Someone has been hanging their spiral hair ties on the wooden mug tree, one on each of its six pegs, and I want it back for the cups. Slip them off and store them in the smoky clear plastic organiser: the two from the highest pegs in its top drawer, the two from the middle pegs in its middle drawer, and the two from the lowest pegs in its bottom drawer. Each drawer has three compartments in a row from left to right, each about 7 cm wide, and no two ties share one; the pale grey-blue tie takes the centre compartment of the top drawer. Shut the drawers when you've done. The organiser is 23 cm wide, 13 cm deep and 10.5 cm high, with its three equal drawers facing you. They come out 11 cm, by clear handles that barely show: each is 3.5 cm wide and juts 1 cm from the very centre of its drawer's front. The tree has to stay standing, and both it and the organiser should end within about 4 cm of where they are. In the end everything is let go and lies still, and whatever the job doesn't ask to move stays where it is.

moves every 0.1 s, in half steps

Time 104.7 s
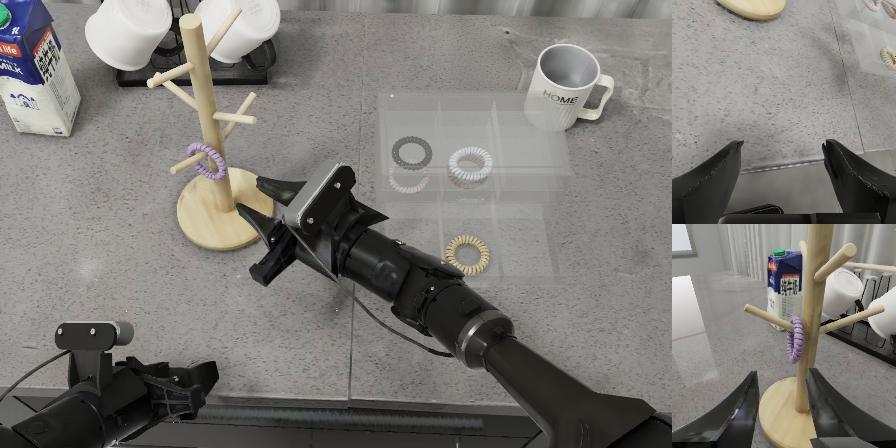C559 R477660355421515559560501580036 L459681312546567558587452486055

R498482500502498508500 L500532504488498507500
R498482500502498508500 L500532504488498505500
R498482500500500508500 L500532504488498505500
R498482500500500508500 L502532502488498505500
R498482500500500508500 L502532502488498505500
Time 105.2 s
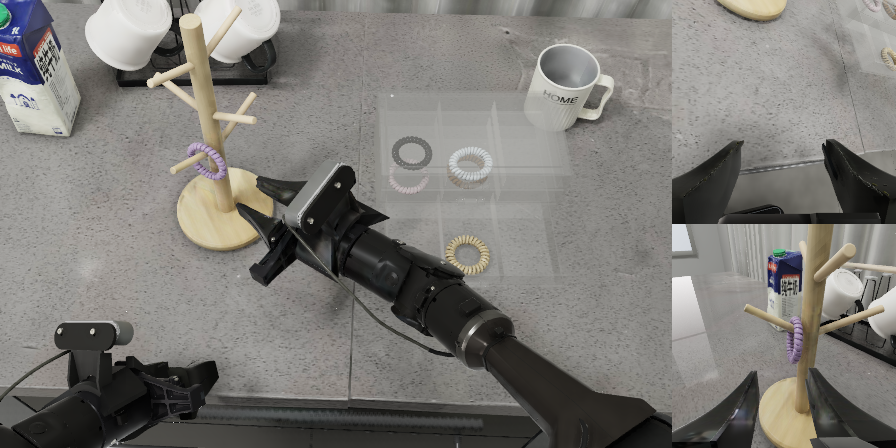C559 R477660355421515559560501580036 L459681312546567559587452486055

R498482500502500508500 L500532504488498507500
R498482500502500508500 L500532504488498507500
R487480519502500508500 L500532504488498507500
R474476537504502508500 L502532502488500505500
R459478552507502510500 L502532502488500505500
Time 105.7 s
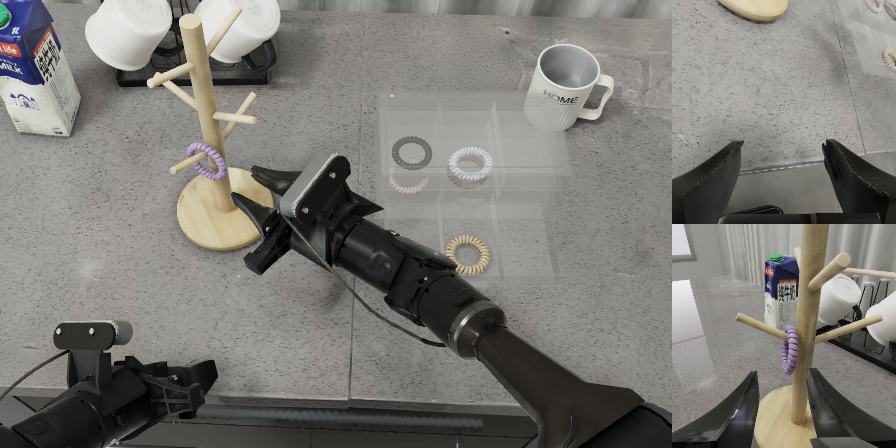C559 R475659359421513560560501580036 L459681313546567559587452486055

R449482555508504508500 L502532502488500507500
R448488545506504508500 L502532502488498507500
R452488533508504508500 L500532504488498507500
R463484520506502508500 L500532504488498505500
R473478512506500508500 L502530502488498505500
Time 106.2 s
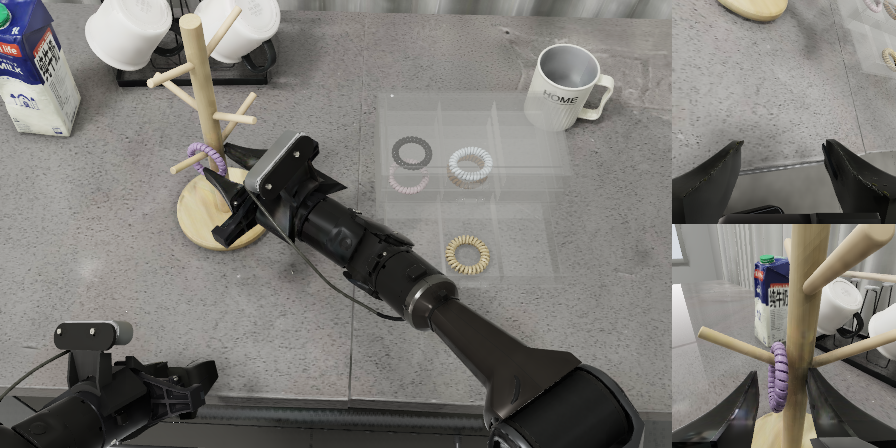C559 R466663368422511562562500578036 L459681313546567559587452486055

R484474503506500506494 L502530502488500505500
R492470496506500506494 L502532502488500505500
R494466492504500506472 L500532504488500507500
R493466490504498508475 L500532504488498507500
R493466490504498508488 L500532504488498505500
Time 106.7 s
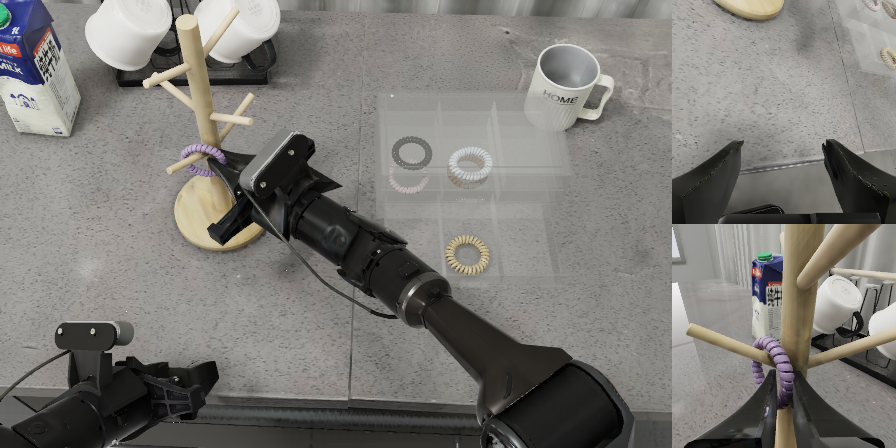C559 R465663369423511562563500578010 L459681312546567558587452486055

R495464490504498508500 L500532504488498505500
R493446484506498508500 L502532502488498505500
R491428476506496508500 L502532502488498505500
R482424463506498508500 L500532504488498507500
R475422449506496508500 L500532504488498507500
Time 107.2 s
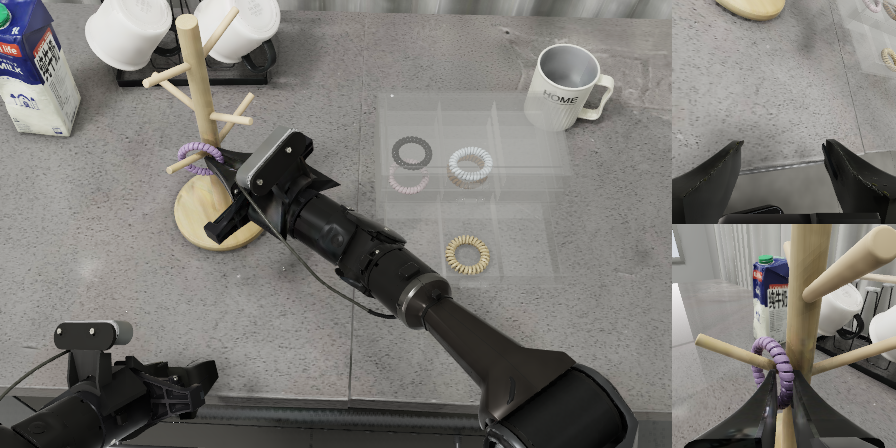C559 R464660367423511563563500578010 L459681313546567559587452486055

R469424440506496508500 L500532504488498507500
R464430436506498508500 L502532502488498505500
R462432432506498506500 L502532502488500505500
R464430430506498506500 L502532502488500505500
R482442419513498487500 L502532502488500507500
